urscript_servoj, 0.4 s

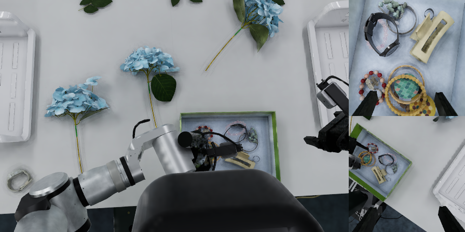R joints 16 -80 -20 -129 -82 65 -94, 261 -339 266, 22 24 -95, 57 -82 -7, 87. L joints -44 17 -60 -86 35 60 106, 239 -82 47, 4 -41 -91, -99 -12 1, 82. Camera 166 13 1055, 18 -1 -98, -6 -100 0
servoj([0.2849, -1.4000, -0.3571, -2.2601, -1.4267, 1.1383, -1.6486]) # right
rq_move(2) # right
servoj([-0.7763, 0.2961, -1.0439, -1.4946, 0.6085, 1.0535, 1.8558]) # left
rq_move(17) # left

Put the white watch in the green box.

rq_move(0) # right
servoj([-0.7758, 0.5324, -0.9946, -1.9178, 0.6865, 1.2575, 1.7371]) # left
rq_move(27) # left
